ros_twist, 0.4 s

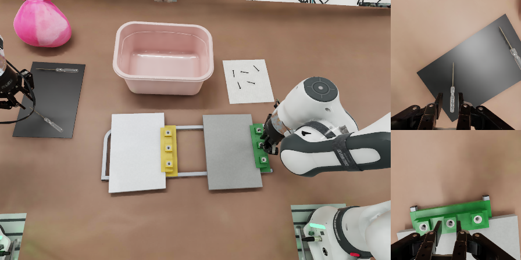R 280 -332 66, 1 0 -100, -99 15 -1, 25. L 399 419 118, 0 0 -100, 80 -60 1, 27. Camera 10 -9 859, 37 -11 -92, -4 -99 10

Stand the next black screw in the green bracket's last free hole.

right_twist: {linear: {x: 0.024, y: 0.000, z: 0.030}, angular: {x: 0.02, y: 0.00, z: 0.15}}
right_gripper: {position: 0.025}
left_twist: {linear: {x: 0.000, y: 0.000, z: 0.000}, angular: {x: 0.00, y: 0.00, z: 0.00}}
left_gripper: {position: 0.027}
